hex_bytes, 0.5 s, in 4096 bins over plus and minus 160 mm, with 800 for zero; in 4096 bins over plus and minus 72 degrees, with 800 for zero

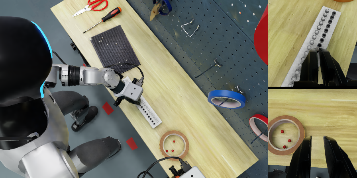R 171 770 -47, 55 71 43, 61 1 -79, 17. L 17 835 189, 63 70 -35, -48 1 -87, 5. Camera 873, 0 96 28, 100 0 0

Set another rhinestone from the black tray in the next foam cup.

800800800800800800CBF7B080584C801801801FFF
